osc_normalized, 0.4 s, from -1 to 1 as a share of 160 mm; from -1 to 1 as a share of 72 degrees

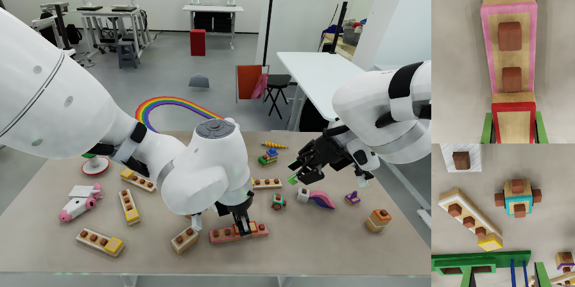R 388 -227 123, 14 51 -85, -96 28 1, 54. L 276 -93 33, 4 -25 -97, 99 16 0, 31. Camera -69 1 584, 79 -2 -61, -1 -100 2

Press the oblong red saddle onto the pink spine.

[0.000, 0.000, 0.000, 0.000, 0.000, 0.000, -0.32, 0.049, -0.074, 0.105, -0.028, -0.021, 0.005, 1.00]
